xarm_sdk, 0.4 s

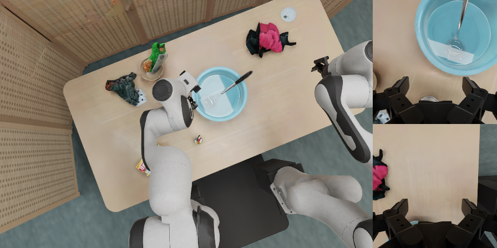R 393 -393 322, 0 -1 -100, -100 0 0, 85. L 523 92 190, 5 -26 -96, -92 -38 6, 85. Camera 325 154 1329, 7 -2 -100, -32 -95 -1
right.set_servo_cartesian([393.2, -392.9, 321.6, 179.8, -0.6, -90.2])
right.set_gripper_position(849)
left.set_servo_cartesian([523.1, 91.6, 190.0, 176.6, -15.0, -66.8])
left.set_gripper_position(848)

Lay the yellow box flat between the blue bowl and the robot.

left.set_servo_cartesian([511.3, 156.0, 189.9, 177.8, -6.7, -64.9])
left.set_gripper_position(847)
